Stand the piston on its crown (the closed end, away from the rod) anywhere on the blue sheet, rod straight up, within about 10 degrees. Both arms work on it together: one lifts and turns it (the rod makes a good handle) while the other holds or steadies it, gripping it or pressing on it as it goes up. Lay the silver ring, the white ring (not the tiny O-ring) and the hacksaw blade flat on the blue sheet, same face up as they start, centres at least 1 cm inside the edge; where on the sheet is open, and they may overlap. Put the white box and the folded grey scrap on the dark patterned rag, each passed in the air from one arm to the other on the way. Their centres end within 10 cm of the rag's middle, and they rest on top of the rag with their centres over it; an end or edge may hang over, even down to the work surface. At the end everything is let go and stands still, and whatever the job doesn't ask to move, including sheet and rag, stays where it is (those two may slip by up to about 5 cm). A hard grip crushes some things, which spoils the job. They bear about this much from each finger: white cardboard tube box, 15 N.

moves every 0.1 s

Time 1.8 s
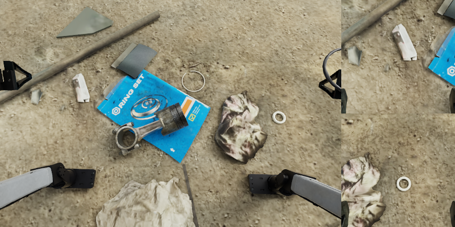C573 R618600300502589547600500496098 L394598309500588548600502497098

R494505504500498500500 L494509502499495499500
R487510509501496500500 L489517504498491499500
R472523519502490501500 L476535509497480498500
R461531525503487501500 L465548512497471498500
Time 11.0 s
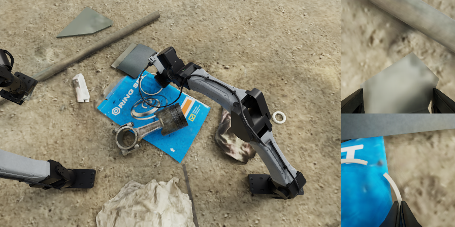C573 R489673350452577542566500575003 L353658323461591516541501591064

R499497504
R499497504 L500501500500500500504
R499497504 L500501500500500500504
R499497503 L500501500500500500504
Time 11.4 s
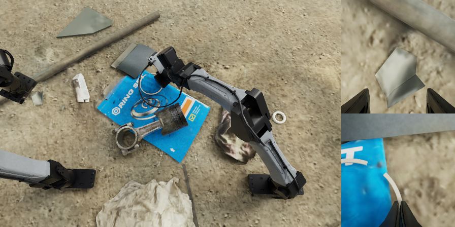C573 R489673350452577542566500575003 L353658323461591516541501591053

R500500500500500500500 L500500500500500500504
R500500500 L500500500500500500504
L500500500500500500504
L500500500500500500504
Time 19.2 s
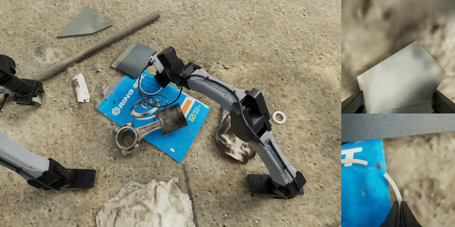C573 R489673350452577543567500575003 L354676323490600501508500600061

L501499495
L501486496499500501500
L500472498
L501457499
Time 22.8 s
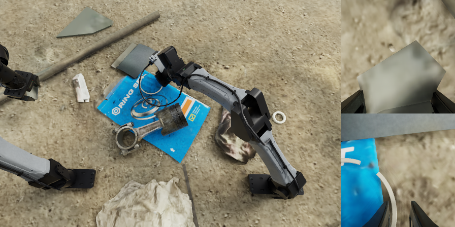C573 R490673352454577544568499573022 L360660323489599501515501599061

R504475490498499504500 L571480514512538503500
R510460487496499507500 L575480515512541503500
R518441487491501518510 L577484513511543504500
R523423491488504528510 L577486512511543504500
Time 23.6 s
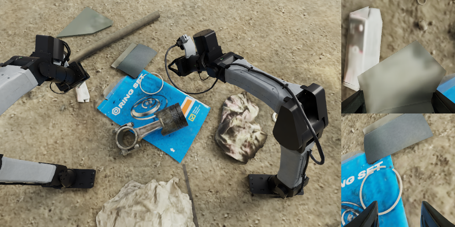C573 R507645347427559535566546560043 L416650334499592538589483542061

R524434487480504535500 L576486511514543507500
R517446487483502528500 L575486511514542507500
R509461490490500518500 L575486512515542507500
R505470493495499511500 L576487514516542507500
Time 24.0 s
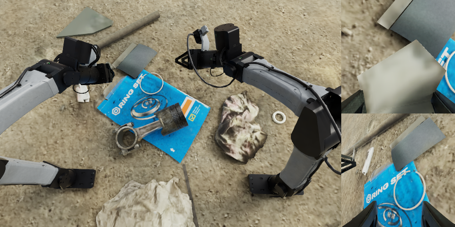C573 R512635344416546529554570547043 L442645337514585550599485497061

R504474497499499507500 L578487518517542507500
R504474499502500505500 L580488518517542508500
R505475501503500505500 L581488517519542507500
R505475501504501504500 L582487517520542507500
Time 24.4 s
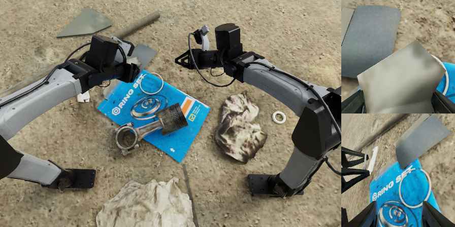C573 R512634343414544527552573545043 L469642342533576556589495455061

R505478502504500503500 L579487516520541506500
R503486501503500502500 L578487516521540506500
R501495501 L562490512517533504500
L547492509514527504500
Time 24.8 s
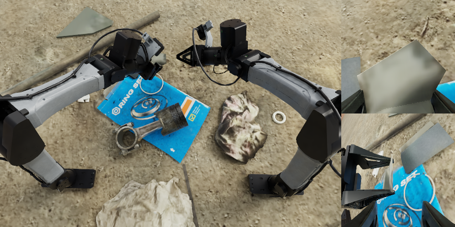C573 R513629344413541529550573547043 L491639346550568554567509426061

L527494506509517502500
L516495505506511501500
L509496503504506500500
L508497503503505499500
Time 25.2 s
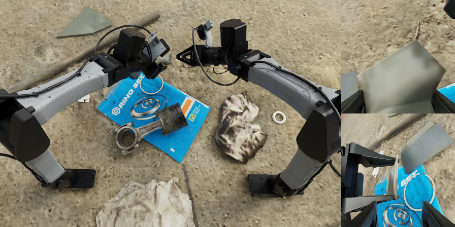C573 R513629344413541529550573547043 L494638347553567552560514421061

L507498503502504499500
L507498503502503499500
L505499503
L503499502
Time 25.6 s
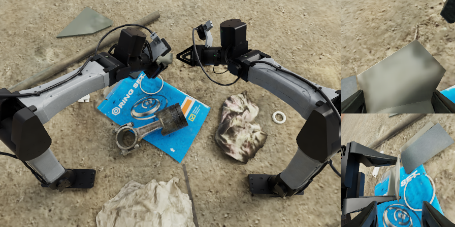C573 R513629344413541529550573547043 L496638347555566552558515420061

L502499501
hold
hold
hold
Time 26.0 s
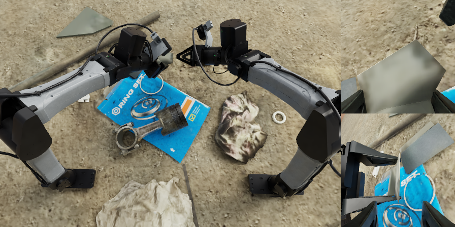C573 R513629344413541529550572548043 L496638347555565552558515420061

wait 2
R494503502
R489505504
R478509508
R469514512
R465519512
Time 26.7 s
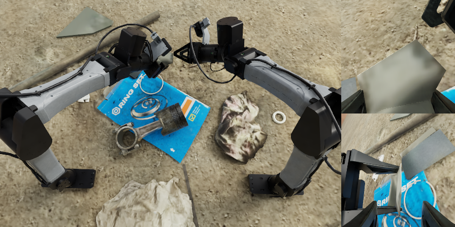C573 R509629347413539529549572549043 L496638347555565552558515420061

R466521508497501499500
R474516506
R481512506
R486509505
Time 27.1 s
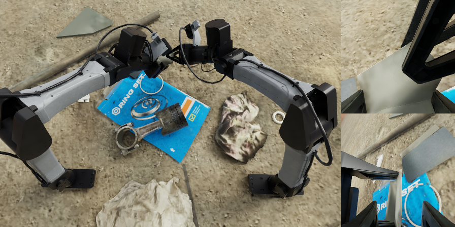C573 R503632348413540529549572549043 L496638347555565552558515420061

R488508503
R489508502499501499495
R490508501499501499495
R490508501499501499490
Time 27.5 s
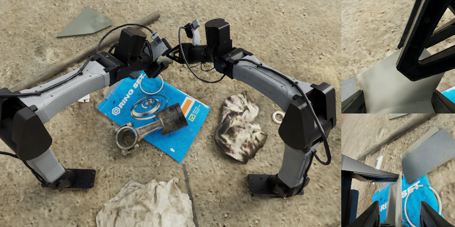C573 R503632349413540529549572549039 L496638347555565552558515420061

R490509501498501499490
R492508500498501499490
R496505500499501499490
R499502501499501500490
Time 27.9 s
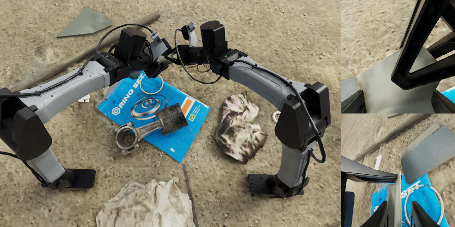C573 R500634349413541529550572548024 L496638347555565552558515420061

R500500501500500500490
R500500500500500500490
R500501500500500500492
R500501500500500500494
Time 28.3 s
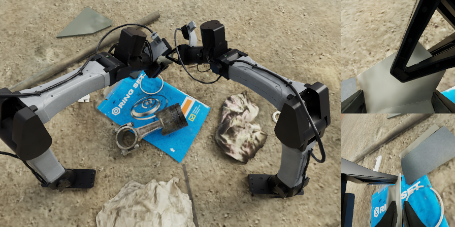C573 R500634349414541530550572547008 L496638347555565552558515420061

R500501500500500500495
hold
hold
hold
R500500500500500500505
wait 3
R500501499500499500508 L500500500500500500525
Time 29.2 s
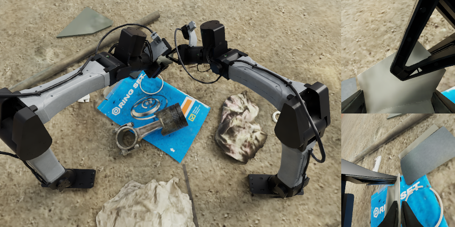C573 R500634349414541530551572547005 L496638347555565552558515420066

L500500500500500500525
L500500500500500500514
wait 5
L497497497
L494493494
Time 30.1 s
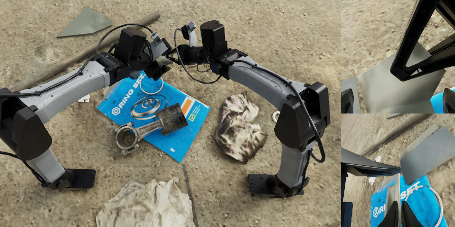C573 R500634349414541530551572547005 L496638347555565552558515420085

R506498497 L483488488499499500500
R511496495499501500500 L473482482497497501500
R528497485496503501500 L453486482491490502500
R542494476494505502500 L440488488488484502500
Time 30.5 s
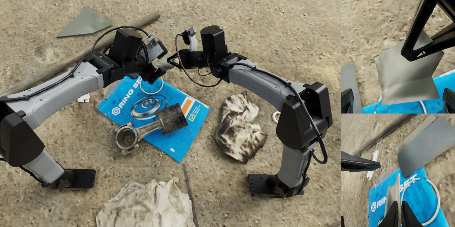C573 R503639345414544527552573545005 L490637343551571549560511421085

R557487467492509504500 L423501497482475502500
R566481464491513507500 L415514500478470503500
R568486459488514507500 L413521500476466503500
R567495457486514507500 L414521500476465503500
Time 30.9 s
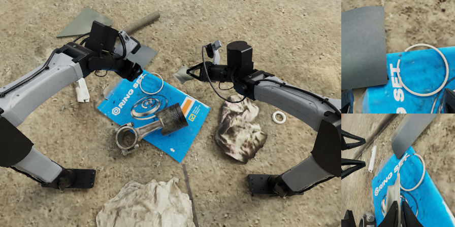C573 R520638334416543532553578534005 L467641343535583542578499437085

R566502456485515506500 L416519500477465503495
R566503456484515506500 L418517504478465502495
R565503456485515507500 L419520507478464502495
R565502456485514507500 L419526505477464502500
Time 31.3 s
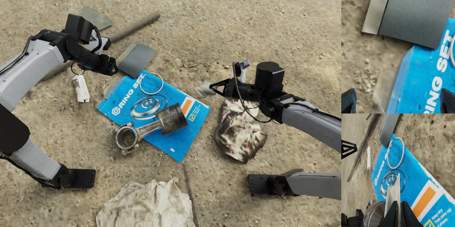C573 R544642318420545539552585510005 L436649344516596524597490476080

R564506453485514507500 L420528503477464502500
R563507453485513507500 L420526503477464503500
R560508452486512507500 L423524503478466503500
R559508453487512507500 L424524504479466503500
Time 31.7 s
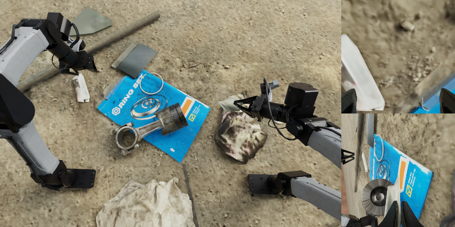C573 R566646303425550543547586483005 L410657347508600501598492516079

R548510460492509506500 L440519502483473502500
R538511467496506505500 L455515500487479502500
R519516478500501504500 L476507499493488501500
R506520487502499502500 L489502498497494501500
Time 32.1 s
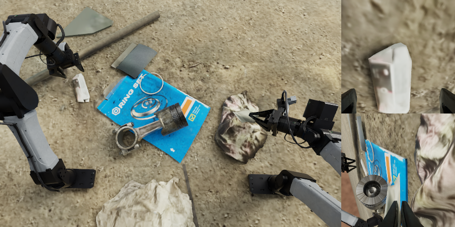C573 R579650294426550546541587472005 L396662348507599490593497536079

R498523493502498502500 L496500496498497501500
R496527494 L497500495498498501500
R496523493 L496500495498498501500
R497518492497501502500 L496500495498498501500
